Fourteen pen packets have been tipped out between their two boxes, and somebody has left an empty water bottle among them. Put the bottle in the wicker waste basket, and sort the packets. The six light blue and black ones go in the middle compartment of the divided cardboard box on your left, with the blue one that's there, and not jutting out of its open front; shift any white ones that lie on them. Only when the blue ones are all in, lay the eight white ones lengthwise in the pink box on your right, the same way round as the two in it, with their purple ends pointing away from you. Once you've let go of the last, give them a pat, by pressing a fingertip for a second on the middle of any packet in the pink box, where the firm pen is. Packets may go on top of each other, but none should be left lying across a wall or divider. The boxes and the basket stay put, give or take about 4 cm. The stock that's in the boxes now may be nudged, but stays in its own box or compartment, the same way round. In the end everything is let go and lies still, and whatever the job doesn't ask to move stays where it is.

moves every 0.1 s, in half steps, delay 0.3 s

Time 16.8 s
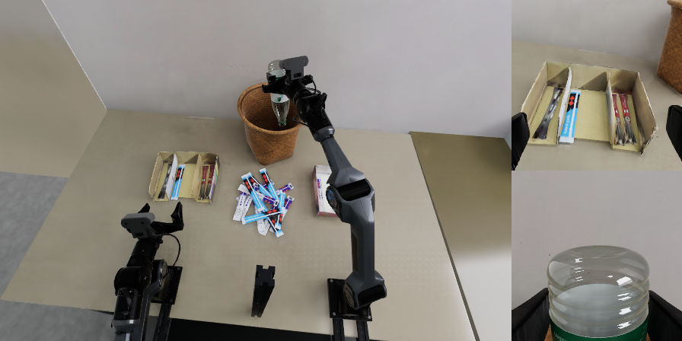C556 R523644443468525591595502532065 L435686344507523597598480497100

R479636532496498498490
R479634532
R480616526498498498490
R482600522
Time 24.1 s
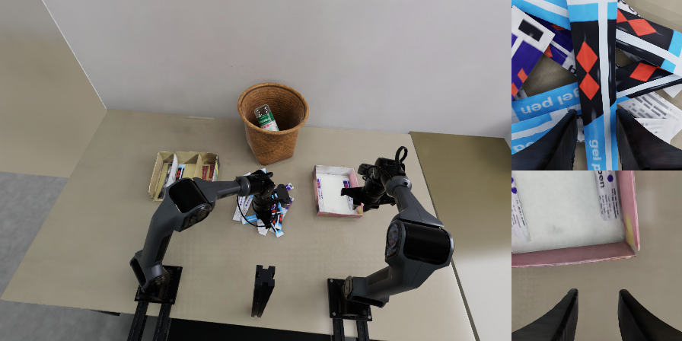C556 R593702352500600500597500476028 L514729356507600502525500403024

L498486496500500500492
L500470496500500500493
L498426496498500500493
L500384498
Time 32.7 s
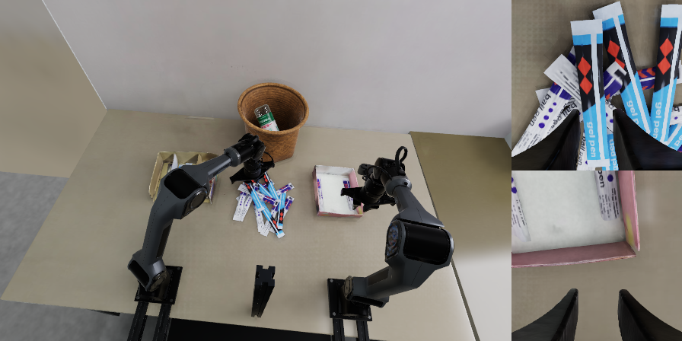C556 R593702352500600500597500476028 L502714381501600506591497542024

L498564498494498502500
L498564498494500502500
L500554502
L500544502
L500528502
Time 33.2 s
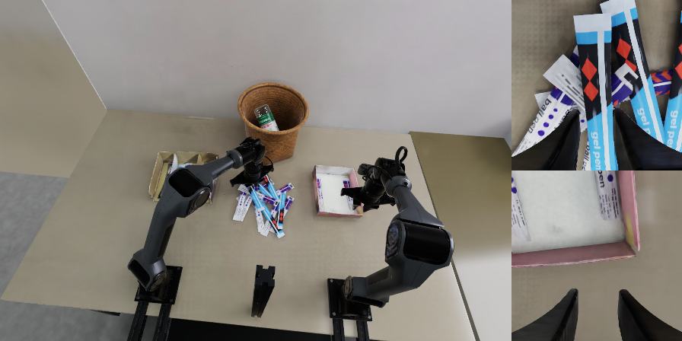C556 R593702352500600500597500476028 L502722380497600502591502542024

L500516502
L500508500
L500506500
L500506500
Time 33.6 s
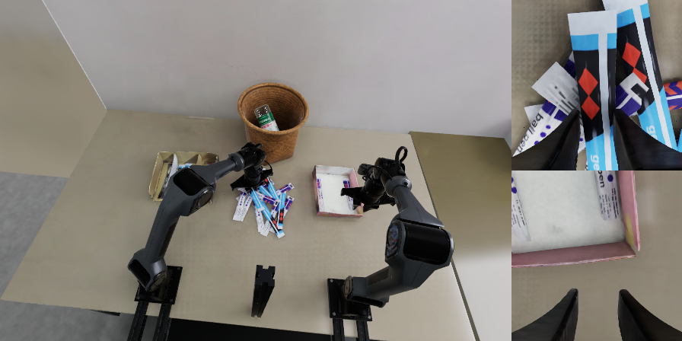C556 R593702352500600500597500476028 L502727381497600501591502542024

hold
L502502500500500498476
L502502498500500498476
L502486498502500498490
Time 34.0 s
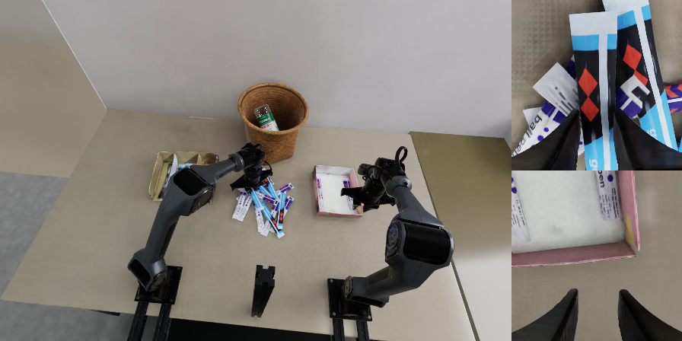C556 R593702352500600500597500476028 L501727381497600502591502542024

L502472498502500498492
L502432498505500494492
L502392500511500489492
L502382500513500489492
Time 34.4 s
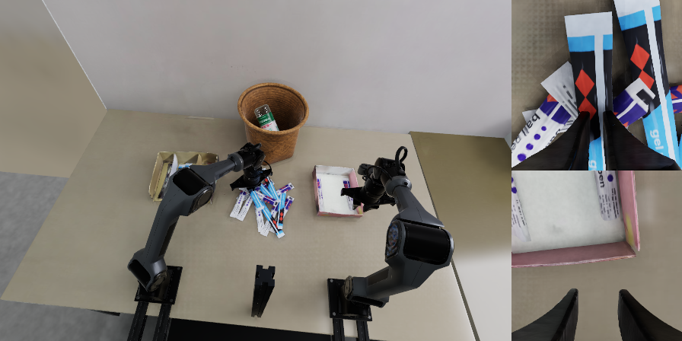C556 R593702352500600500597500476028 L501727381498600502591501542009

L500392498511500491492
L500432498506500496492
L500460498
L500476498
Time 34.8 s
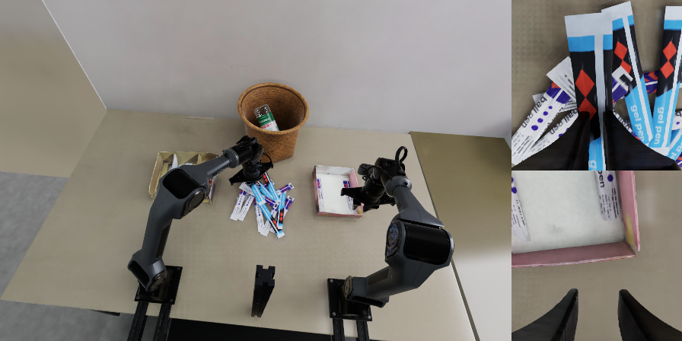C556 R593702352500600500597500476028 L502713382504600508591493542009

L500480500
L502480500
L502480500
L502482500
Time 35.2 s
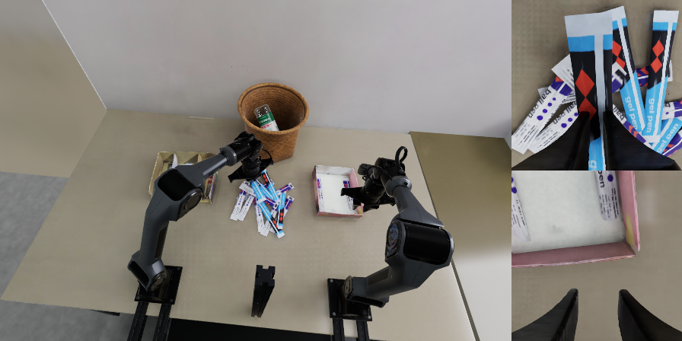C556 R593702352500600500597500476028 L502710381504600509590493542009

L502488500
L500494500
hold
hold
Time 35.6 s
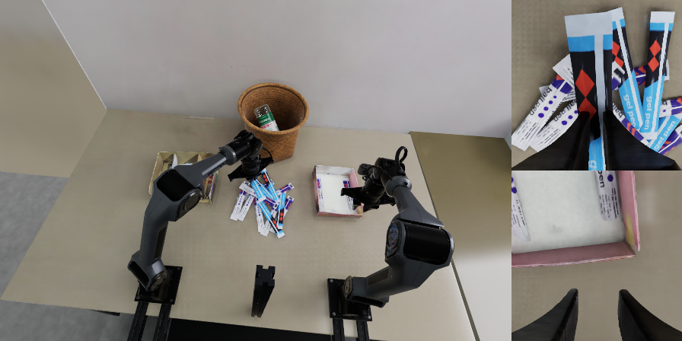C556 R593702352500600500597500476028 L502708382505599510590492542009

hold
L474500506500506502492
L445500513500514504492
L398502523501524506492
L364506529499532508492
L346508535499536508492
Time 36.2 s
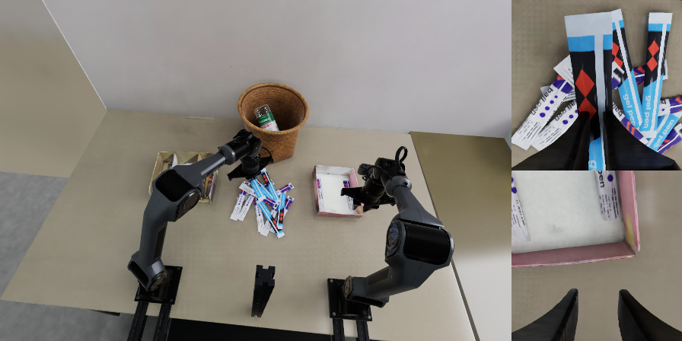C556 R593702352500600500597500476028 L499707382504599510592492539009

L345506537499538508492
L345506537499536506492
L344506535499536506492
L342508535498536504492
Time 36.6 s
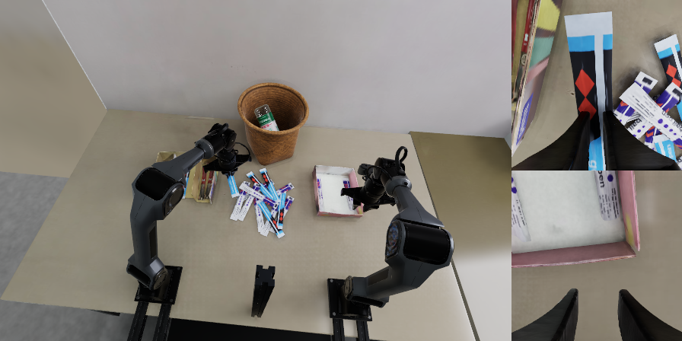C556 R593702352500600500597500476028 L475706387501600507597497523009

L342508533498536504492
L378538530498530502492
L414570525498524502492
L463602519498514500492
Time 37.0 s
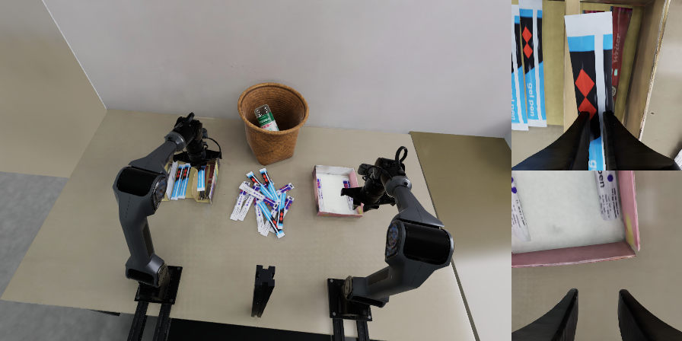C556 R593702352500600500597500476028 L449706393500600506600500504009

L497624512496506500492
L509608507
L508586505
L506552501
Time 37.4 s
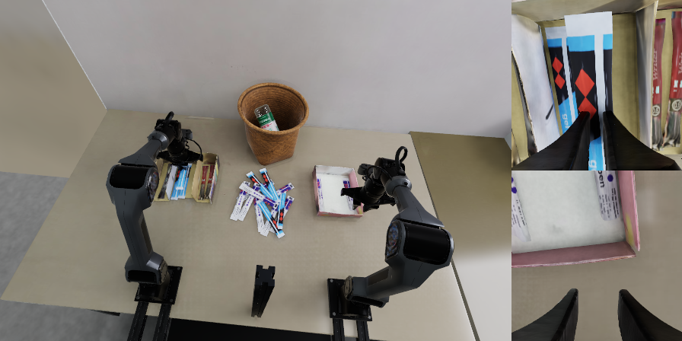C556 R593702352500600500597500476028 L438717397499600505600501494009

L504532500
L504522498
L504520496
L504520496
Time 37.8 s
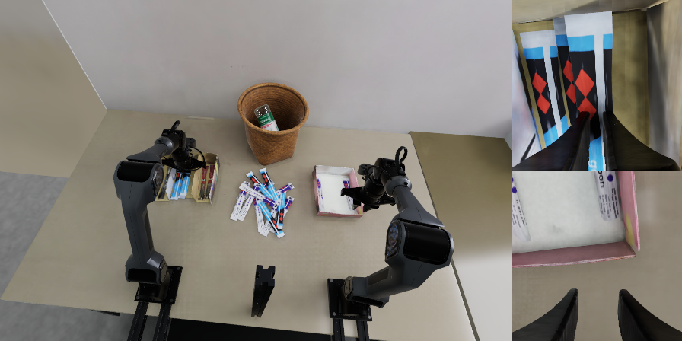C556 R593702352500600500597500476028 L439726398499600505600501494009

L502516496
L502510498
hold
hold
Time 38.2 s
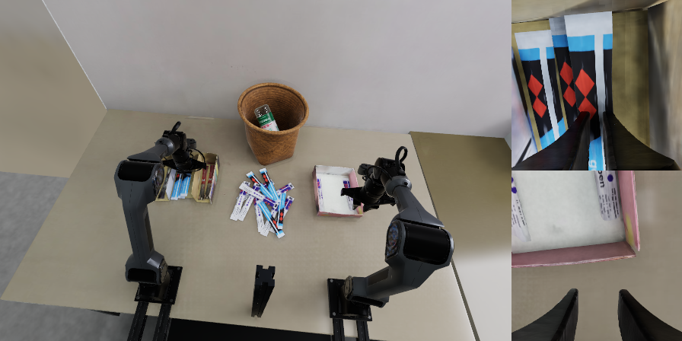C556 R593702352500600500597500476028 L439728397499600504600501494009

hold
hold
L500500500500500498514
L500500500500500498508
L500500498500502500505
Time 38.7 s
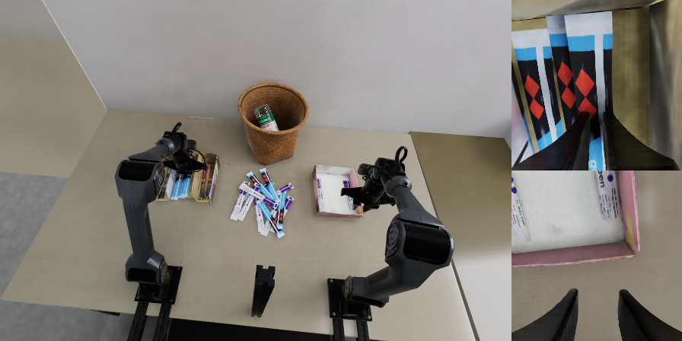C556 R593702352500600500597500476028 L439728397499600504600501494009

hold
hold
hold
L498498502
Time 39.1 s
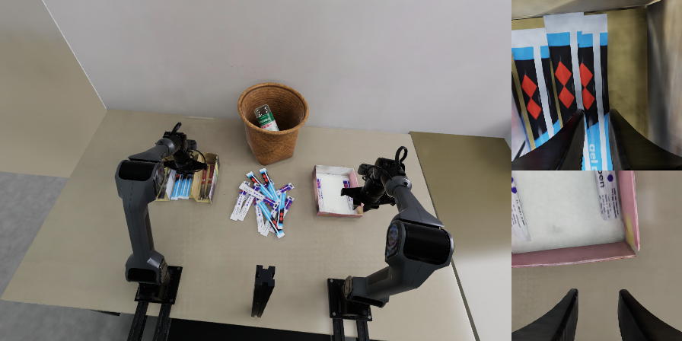C556 R593702352500600500597500476028 L439728397500600504600500495017

L498468502
L498440502504500500500
L498394502
L500358502506500499500
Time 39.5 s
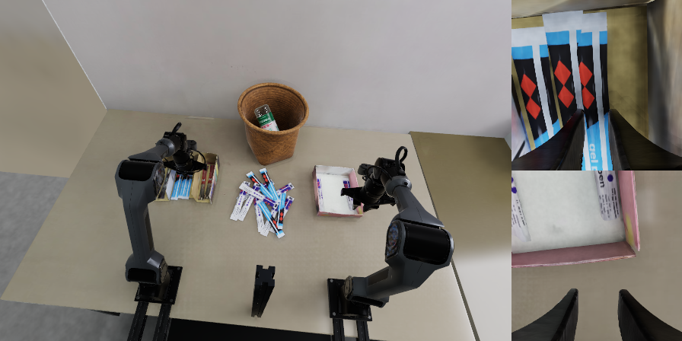C556 R593702352500600500597500476028 L439728397500600504600500494017

L532376497506532501500
L563408489506562503500
L595456482505594508500
L613486481505608510500
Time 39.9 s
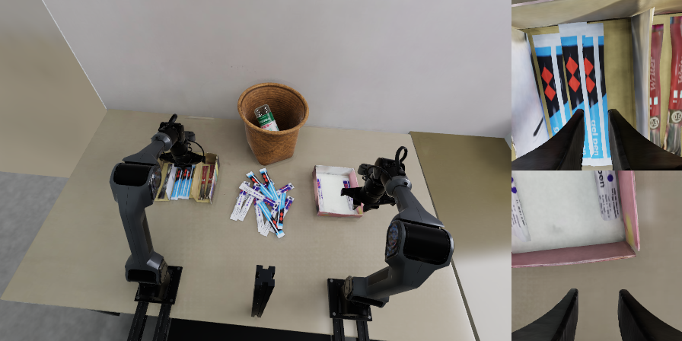C556 R593702352500600500597500476028 L440711398501600507600500491017

L617500480505616510500
L615506484507616509500
L615510488507616509504
L618514490509616509500
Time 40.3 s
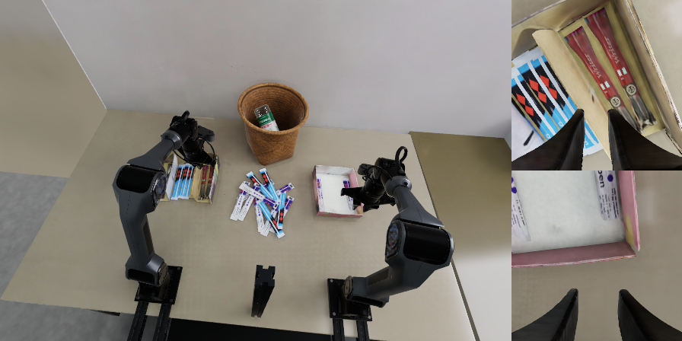C556 R593702352500600500597500476028 L458708395502600508580503439017

L620516490509618509500
L619516488511618509500
L621516488511616509500
L621516488511616509500
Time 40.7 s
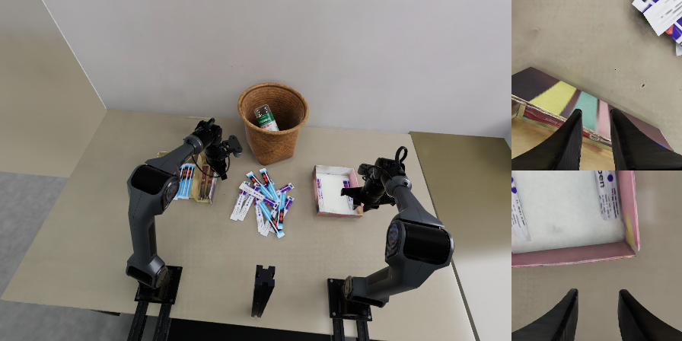C556 R593702352500600500597500476028 L478710392504600508525507403020

L623516488511616509505
L625516487511618509505
L621516484511614509500
L619516482511610509500
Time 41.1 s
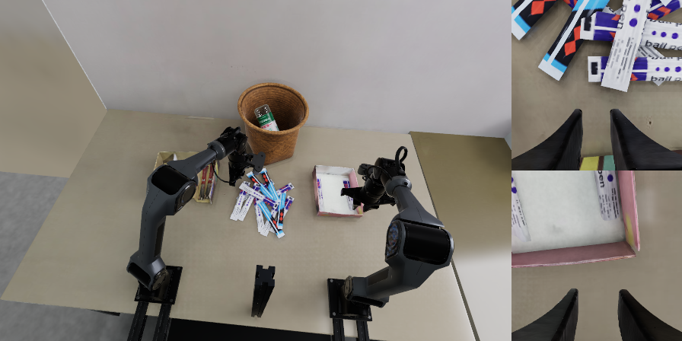C556 R593702352500600500597500476028 L499714389507599510460512409022

L593514482507588509500
L571510484505570508500
L537504487502540506500
L515500491500518504500
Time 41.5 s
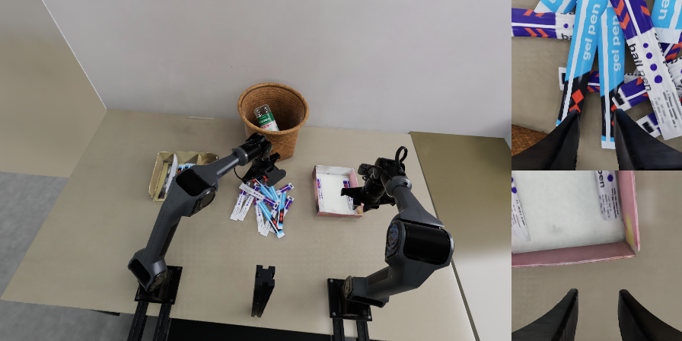C556 R593702352500600500597500476028 L521718387511599511412515455024

L502496496
L498496498
L498496498
L498498498
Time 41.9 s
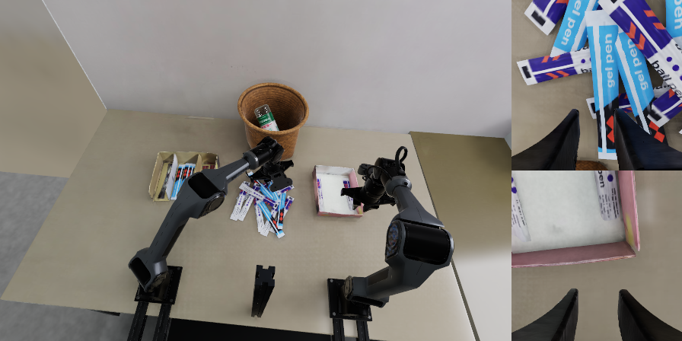C556 R593702352500600500597500476028 L524718386511599511407514466024

hold
hold
hold
hold
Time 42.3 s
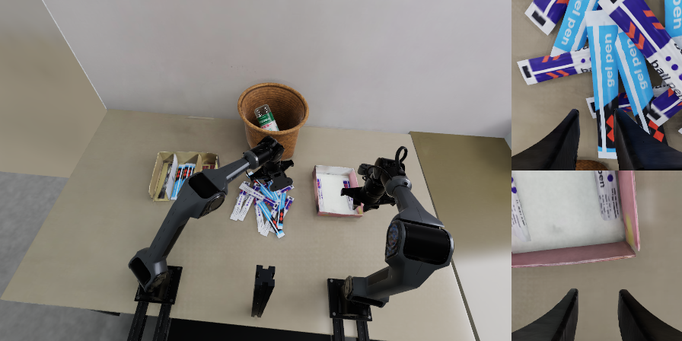C556 R593702352500600500597500476028 L524718386510599510407513466024

L505530492496500504500
L510560481493500509500
L511576483491498509500
L509578487491498509500
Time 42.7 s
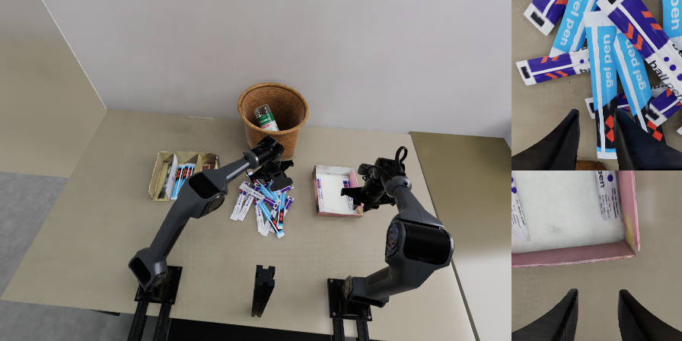C556 R593702352500600500597500476028 L524719385510599510407513466024

L506548498494498504500
L504520502
L504502502
L504496500
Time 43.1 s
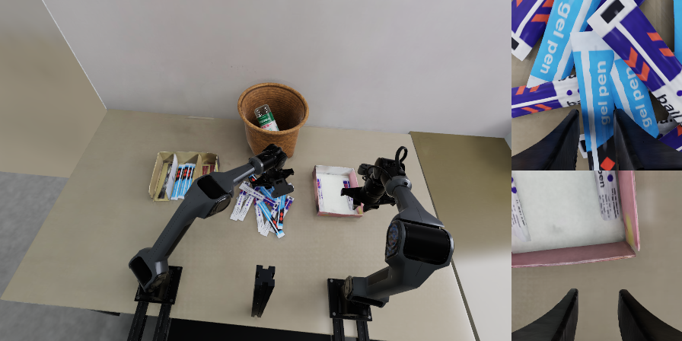C556 R593702352500600500597500476028 L525731383504600504406505465024

L502498500500500500495
L502498498500500502495
L502500498500500502477
L500502498500500500480
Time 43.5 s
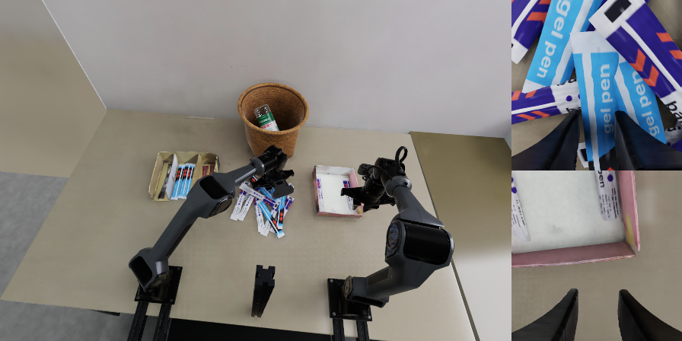C556 R593702352500600500597500476028 L525731383504600504406505465023

L500486500502500498492
L498468500504500496492
L500420502511500489492
L502374504517500483492
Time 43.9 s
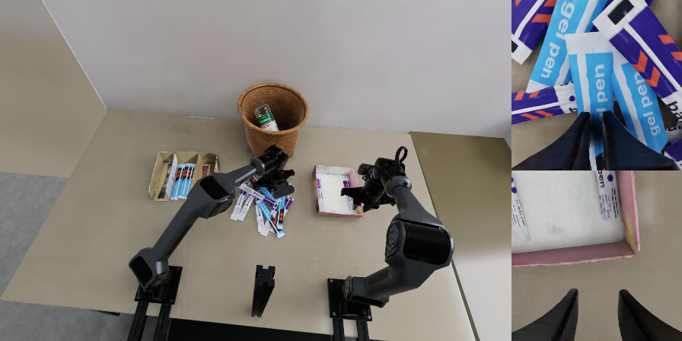C556 R593702352500600500597500476028 L526731383504600504407505465009

L506364505520500478492
L504376506518500480492
L502426504511500489492
L502464504505500494492
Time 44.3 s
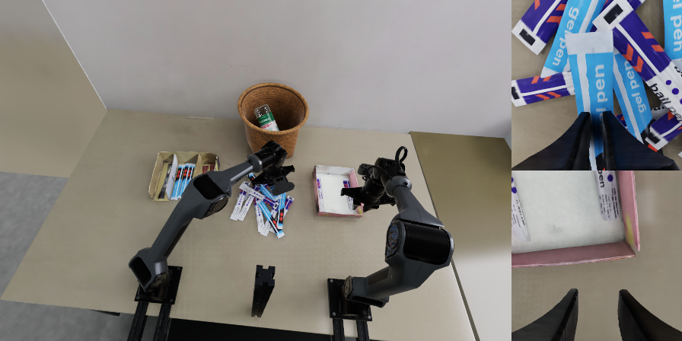C556 R593702352500600500597500476028 L525717383510599510407513465009

L500486502
L502490502
L500490502
L500490502
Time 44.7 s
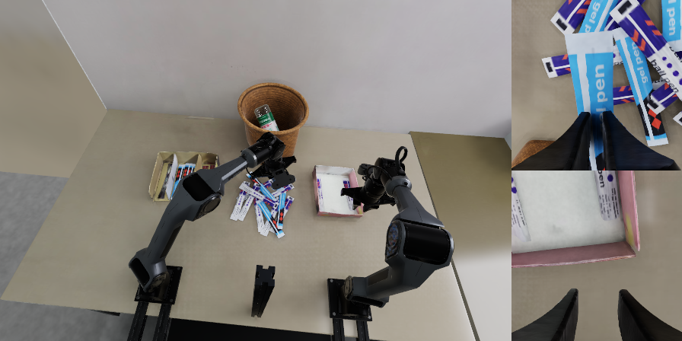C556 R593702352500600500597500476028 L526709383514598513408518466009

L500490502
L502492502
L502496502
hold
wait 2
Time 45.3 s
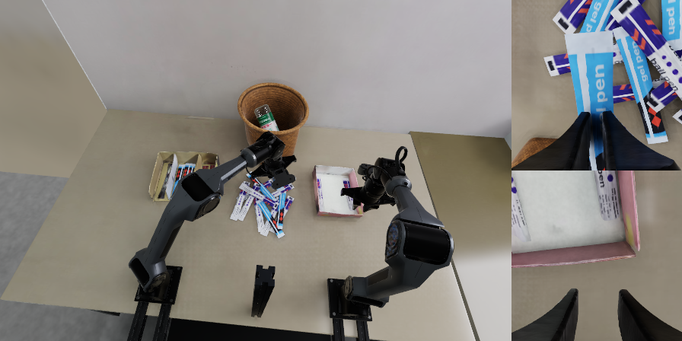C556 R593702352500600500597500476028 L526708383515598514408519466009

L476500506498480498492
L451500508494460497492
L413500515490428495492
L384500526485404493492
L368500529485388491492
L364500529485382491492
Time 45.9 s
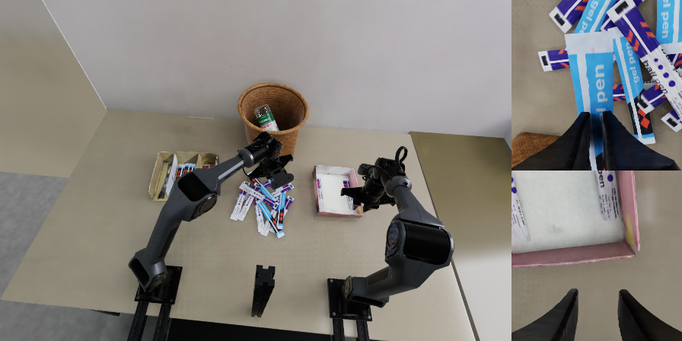C556 R593702352500600500597500476028 L520707383514598514415519450009

L366502529485382491492
L366502527487382491492
L368502527487382491492
L370502525489380491492
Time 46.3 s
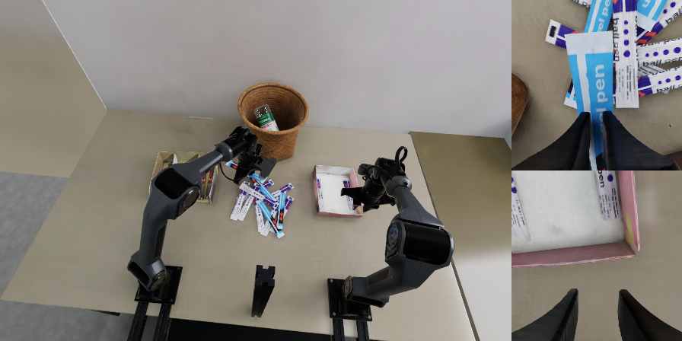C556 R593702352500600500597500476028 L498707388509599512463515408009

L372502525489380491492
L373502523489380491492
L373502521489380493492
L375502516489380493492
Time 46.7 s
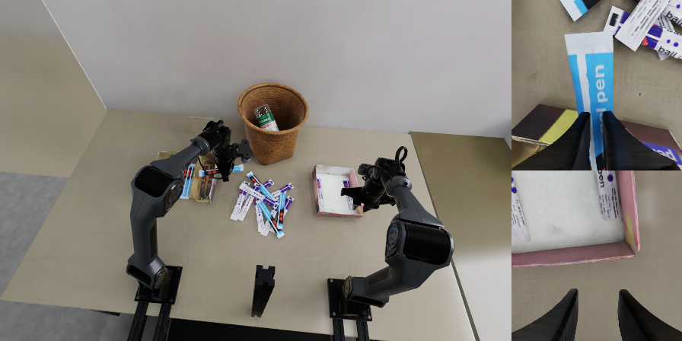C556 R593702352500600500597500476028 L475707393505599511529509405009

L375502515489380493492
L375502513489380491492
L397530513485396493492
L419558515484414495492
